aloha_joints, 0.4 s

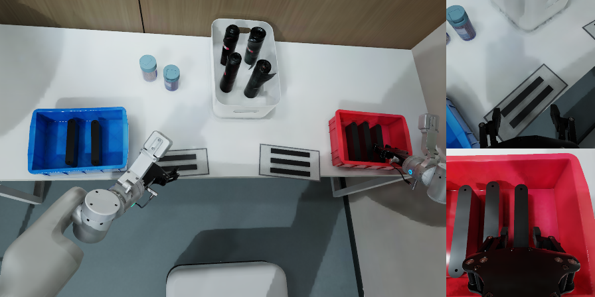R joints 62 59 -87 -65 96 23 -12, 573 -442 50, 61 -4 -80, -6 -100 0, 36. L joints -56 69 80 -100 -73 23 -3, 490 250 126, 59 -39 -71, -56 -83 0, 71. Camera 298 210 875, 29 -15 -94, -2 -99 15
[-0.983, 1.202, 1.392, -1.748, -1.266, 0.405, -0.045, 1.00, 1.087, 1.025, -1.526, -1.141, 1.677, 0.402, -0.204, 0.50]

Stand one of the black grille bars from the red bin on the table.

[-0.983, 1.202, 1.392, -1.748, -1.266, 0.405, -0.045, 1.00, 1.077, 1.028, -1.526, -1.150, 1.678, 0.390, -0.210, 0.12]
